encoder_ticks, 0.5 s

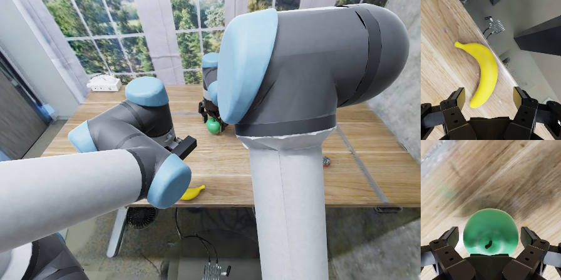R joints -169 -51 87 -125 -90 51, 647 13 38, 0 0 -100, -64 -77 0, 85. L joints -219 -101 137 -126 -90 86, 348 143 121, 1 0 -100, -82 57 0, 66. Camera 7 12 628, 68 2 -73, 1 -100 -2
126,1467,3032,623,1025,2626,85,-442,901,3606,612,1028,3026,66

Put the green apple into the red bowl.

125,1467,3033,624,1025,2629,43,-448,980,3658,481,1027,3020,66
